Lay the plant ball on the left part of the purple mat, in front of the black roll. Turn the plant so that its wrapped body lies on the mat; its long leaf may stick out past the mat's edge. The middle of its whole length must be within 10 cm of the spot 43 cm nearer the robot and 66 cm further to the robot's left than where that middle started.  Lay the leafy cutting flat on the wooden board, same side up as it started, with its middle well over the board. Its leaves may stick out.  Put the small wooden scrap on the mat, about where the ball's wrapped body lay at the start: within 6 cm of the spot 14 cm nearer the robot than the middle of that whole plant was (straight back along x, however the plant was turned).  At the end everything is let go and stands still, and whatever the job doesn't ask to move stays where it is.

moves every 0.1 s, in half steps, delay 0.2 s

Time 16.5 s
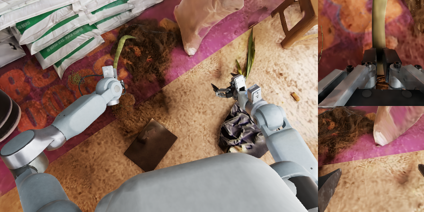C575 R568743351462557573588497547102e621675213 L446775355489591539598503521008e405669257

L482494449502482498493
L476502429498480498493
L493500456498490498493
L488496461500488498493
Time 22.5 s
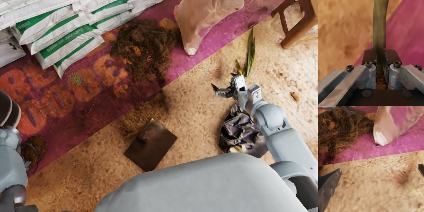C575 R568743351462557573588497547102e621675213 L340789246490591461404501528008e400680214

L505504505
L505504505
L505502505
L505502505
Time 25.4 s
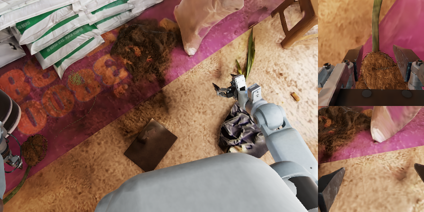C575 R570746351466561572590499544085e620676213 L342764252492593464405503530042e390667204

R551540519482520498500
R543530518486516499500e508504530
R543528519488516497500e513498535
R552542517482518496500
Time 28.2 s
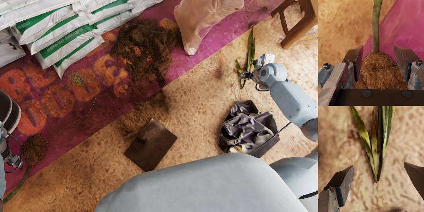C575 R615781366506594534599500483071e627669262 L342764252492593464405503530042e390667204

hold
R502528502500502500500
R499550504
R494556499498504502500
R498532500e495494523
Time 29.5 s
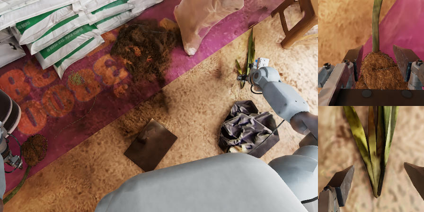C575 R615796368507594534598500481071e621672270 L342764252492593464405503530042e390667204

R505514503
R498508502
R494502501
R496500501
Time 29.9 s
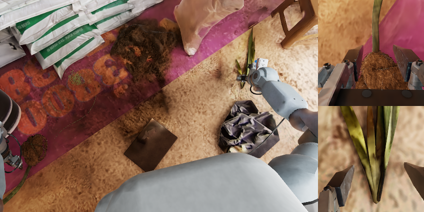C575 R616798369507594534598499481071e620672272 L342764252492593464405503530042e390667204

hold
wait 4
R498500502500500500460
R500500502500500500460
R500500502500500500460
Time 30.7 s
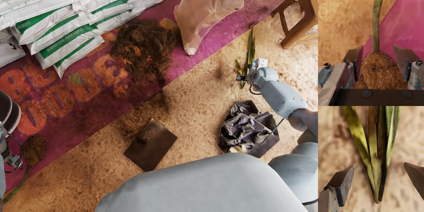C575 R615798369507594534598500481065e620672272 L342764252492593464405503530042e390667204

R502502498500500500460
R502502498500500500464
R502502498500500500464
R502502498500500500464
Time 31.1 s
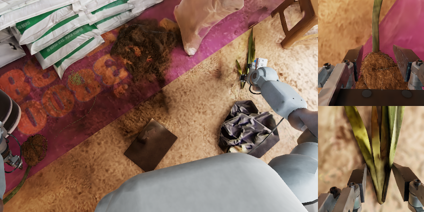C575 R615798370507594534598500481036e620672272 L342764252492593464405503530042e390667204

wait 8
R501478494
R500456492
R494424480
R483404466502496500490
R472426449502490500490e565430465
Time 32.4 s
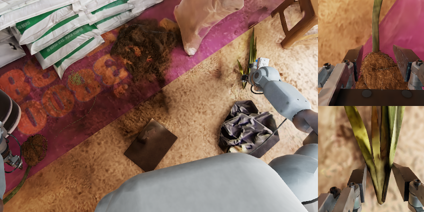C575 R615793367507594533598499480036e624668270 L342764252492593464405503530042e390667204

R463454443502486502490e550436476
R463472433498486500490
R465486433498486500490
R461496436500484500490
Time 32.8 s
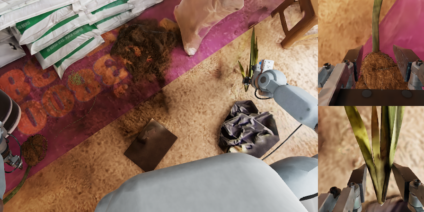C575 R611780357505594535599500486036e635657263 L342764252492593464405503530042e390667204

R462504430500484500490
R473502455500490502490
R472502457498490502490
R467498452500486500490
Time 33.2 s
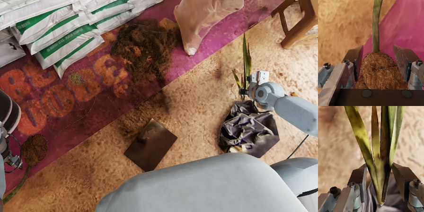C575 R605779345502594535600500495036e640651258 L342764252492593464405503530042e390667204

R459502434500482500490
R473502455500488500490
R470502459498486502490
R463500453500482500490
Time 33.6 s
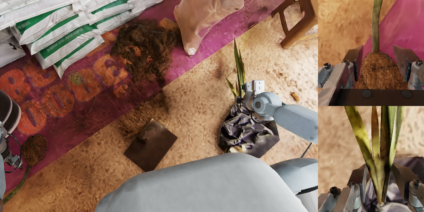C575 R599779335499594535600499504036e642647256 L342764252492593464405503530042e390667204

R456504439500480500490
R470504457498488502490
R470500461500488502490
R463498455502482500490
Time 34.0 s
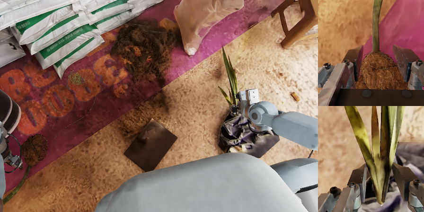C575 R592780326495594534599500516036e643646255 L342764252492593464405503530042e390667204

R448504438498478500490
R468502460498486500490
R467502464500486502490
R456502456500480502490
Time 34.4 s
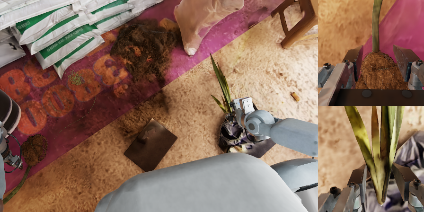C575 R585781317491594534596499527036e643645254 L342764252492593464405503530042e390667204

R446504439498478502490
R463502461498486502490
R461502461498486502490
R454500457500480500490
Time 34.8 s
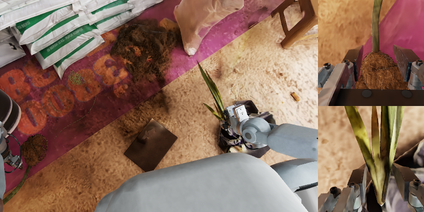C575 R577781309487594532592500539036e643645254 L342764252492593464405503530042e390667204

R441504442500476502490
R463502463500486502490
R463502463498486502490
R452502459500480500490
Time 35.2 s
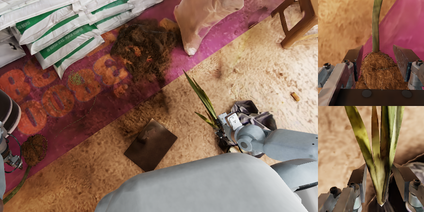C575 R569782300483594530586499551036e642647253 L342764252492593464405503530042e390667204

R438502448500478502490
R460500467500486502490
R464500470500486500490
R453500463500482500490
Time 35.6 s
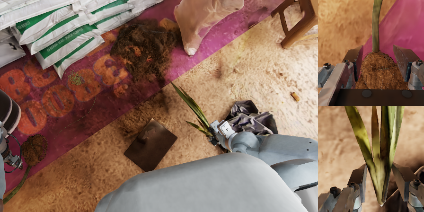C575 R561782292479594528579500562036e641651252 L342764252492593464405503530042e390667204

R435502449498480502490
R459500471500486502490
R459500473500488502490
R452500465500482500490
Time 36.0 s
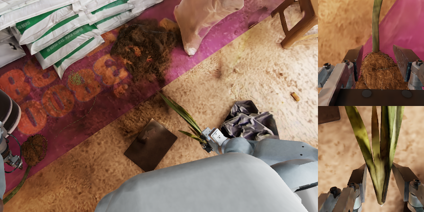C575 R552783284476594524570500571036e639655252 L342764252492593464405503530042e390667204

R435500451500480502490
R459500471500488502490
R459500473500490502490
R451500469500484500490
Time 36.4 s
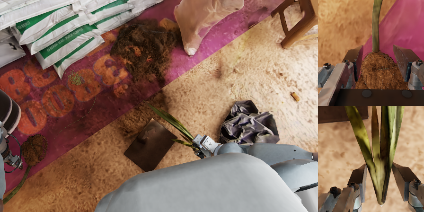C575 R543784277473594522562500579036e636660252 L342764252492593464405503530042e390667204

R436502454500482502490
R459500473500490502490
R461506473500492500490e478524518
R455514472500490500490e471532522
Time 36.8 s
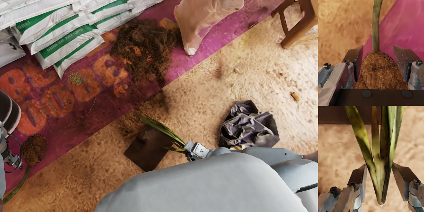C575 R534784270471594519554500584036e632666252 L342764252492593464405503530042e390667204

R445516462500488502490
R464512476500490500490
R475516482
R481522492
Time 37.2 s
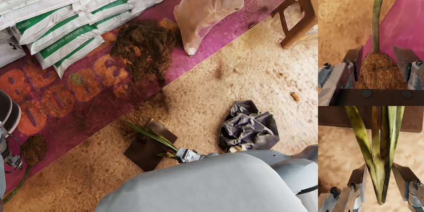C575 R525787264469594517548500588036e627672254 L342764252492593464405503530042e390667204

R486522491500498500490e478516524
R489518494e482510529
R490514498
R490508498500498500490
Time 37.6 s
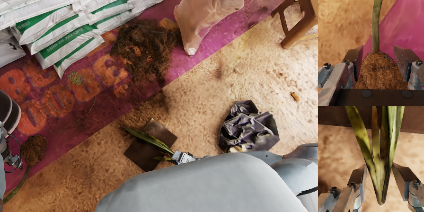C575 R522791262469594516546500589036e624675255 L342764252492593464405503530042e390667204

R494508499
R496512501e489504522
R496514499e488504526
R498512500
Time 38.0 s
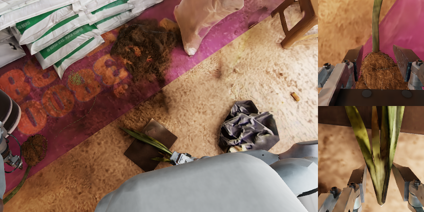C575 R520793261469594515546500589036e622677257 L342764252492593464405503530042e390667204

R498506500
hold
hold
hold
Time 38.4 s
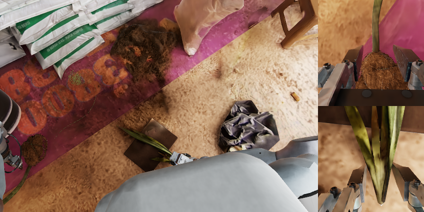C575 R520795261469594516545500589036e620677260 L342764252492593464405503530042e390667204

R498500500500500500524
R498500500500500500524
R500500500500500500521
R502500500500500500507
hold
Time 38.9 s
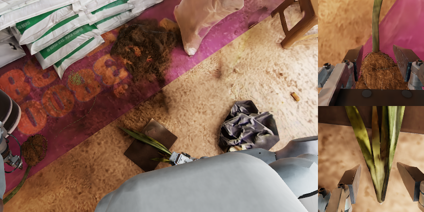C575 R520795261469594516545500589055e620677260 L342764252492593464405503530042e390667204

hold
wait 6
R502478500500500500519
R505454503500500500519
R523426515502500500514
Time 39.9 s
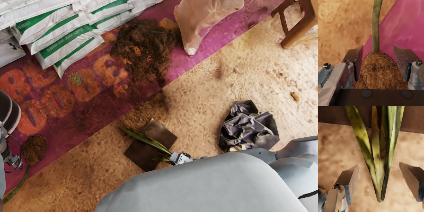C575 R520794261469594515545500589061e621676260 L342764252492593464405503530042e390667204

R541410529
R552432534e550426525
R552458536502504502500e540434523
R558472533502506500500
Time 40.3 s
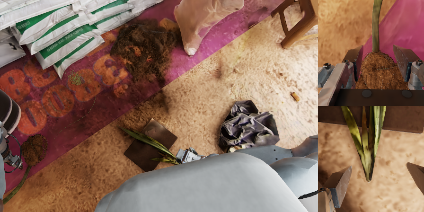C575 R527781264470594516545500589077e629667261 L342764252492593464405503530042e390667204

R537484518
R535494518502510500500
R547498527502518500500
R570502534502520498500
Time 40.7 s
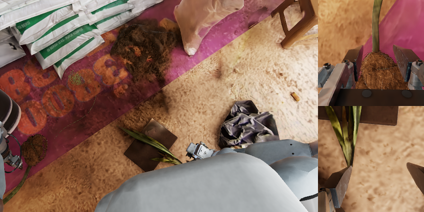C575 R537776269470594518549499587077e636656264 L342764252492593464405503530042e390667204

R544502524504512499500
R546504522504514499500
R553502528504522501500
R568504535505524497500
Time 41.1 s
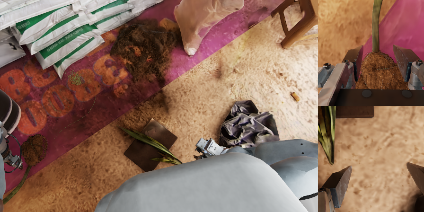C575 R547776275472593523559498581077e639649262 L342764252492593464405503530042e390667204

R564502534504526499500
R566502535506530499500
R558502527505524497500
R554502524504524499500
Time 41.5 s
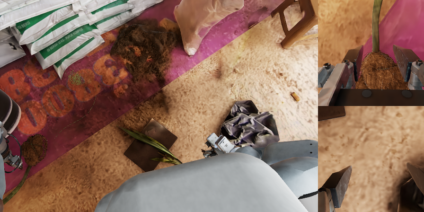C575 R559776281476592531573496568077e642644260 L342764252492593464405503530042e390667204

R560502533506530499500
R552504525504522499500
R550502525504522499500
R561502530506530499500
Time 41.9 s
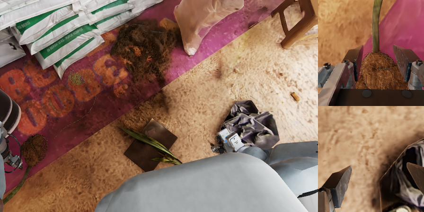C575 R570776287483591538584493553077e644640259 L342764252492593464405503530042e390667204

R546502522504520499500
R547502520504522499500
R557500531506532499500
R544502522504520499500
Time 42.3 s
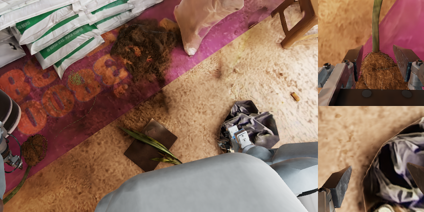C575 R579777291490590543592492538077e644638259 L342764252492593464405503530042e390667204

R544500524504520499500
R557502529506532499500
R542500523504522499500
R541502519504520499500
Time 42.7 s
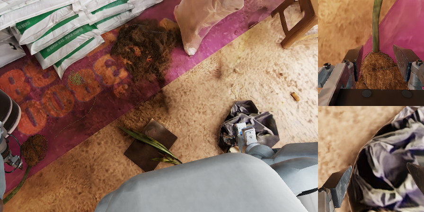C575 R589777297499588547598491519077e645637258 L342764252492593464405503530042e390667204

R557500529506530499500e503502488
R542500521504522499500e503502488
R542500523504522499500
R556502526506532499500
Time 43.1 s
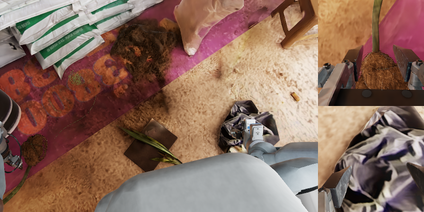C575 R598777301508586550600491501077e645637257 L342764252492593464405503530042e390667204

R540500523504520499500
R537502520504520501500
R553502528506530501500
R542500525504522499500
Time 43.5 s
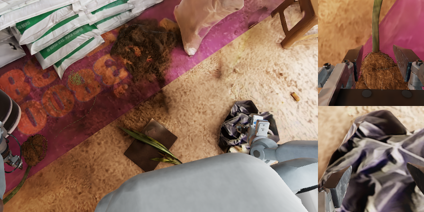C575 R607777306516585550598491483077e645637257 L342764252492593464405503530042e390667204

R540500525504520499500
R553502530506530501500
R541500527506522499500
R539500529506520499500
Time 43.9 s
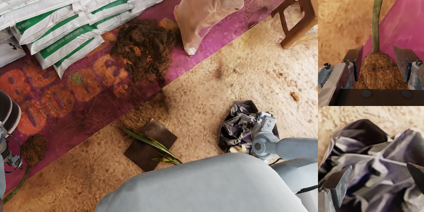C575 R617777310526584548593492465077e645638257 L342764252492593464405503530042e390667204

R553502530506528501500
R547498531506522499500
R546498532506522499500e498512489
R555504530504528501500e499516487
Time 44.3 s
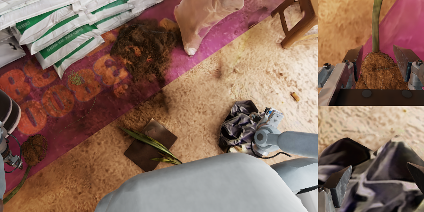C575 R627777315534582547586493449077e645639257 L342764252492593464405503530042e390667204

R555500528504524499500
R556500526504522499500
R560504527504524501500
R563500538506524499500
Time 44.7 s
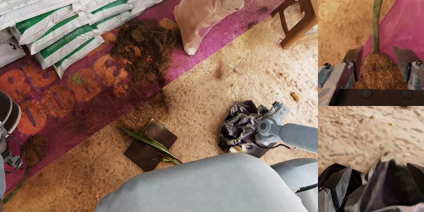C575 R637777321542580543576495435077e644641256 L342764252492593464405503530042e390667204

R563500538506522499500
R562502536504520501500
R566500537504520501500
R544498526504512499500
